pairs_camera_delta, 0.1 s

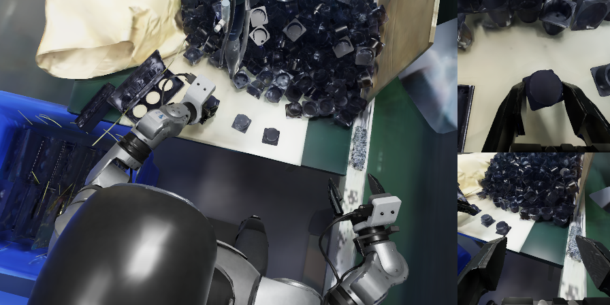R 258 60 617, -15 -85 50, 99 -11 11, 80. L -51 -131 776, 44 -36 82, 78 61 -15, 40. Camera 757, -1 -23 -97

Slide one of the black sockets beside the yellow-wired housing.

R: position x=+0 y=+0 z=+0 | L: position x=-1 y=-2 z=-2 rotation rx=+0.0 ry=+0.3 rz=-0.7 grip=-12
